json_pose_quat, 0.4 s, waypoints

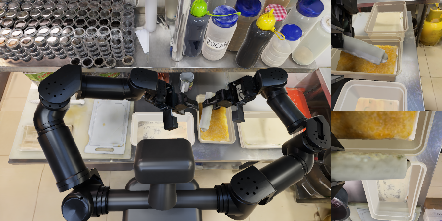R 415 -222 170, 0 62 -78, -1 78 62, 41. L 368 -127 232, 1 -67 -75, -1 75 -67, 66. Camera -16 3 1067, 41 -2 -91, -1 -100 2
{"right": {"position": [0.415, -0.222, 0.170], "rotation": [0.002, -0.002, 0.944, 0.330], "gripper": 0.041}, "left": {"position": [0.368, -0.127, 0.232], "rotation": [0.003, -0.006, 0.934, -0.357], "gripper": 0.066}}

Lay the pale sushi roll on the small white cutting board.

{"right": {"position": [0.415, -0.220, 0.172], "rotation": [0.000, -0.001, 0.926, 0.379], "gripper": 0.038}, "left": {"position": [0.370, -0.160, 0.236], "rotation": [-0.001, 0.002, 0.924, -0.382], "gripper": 0.067}}
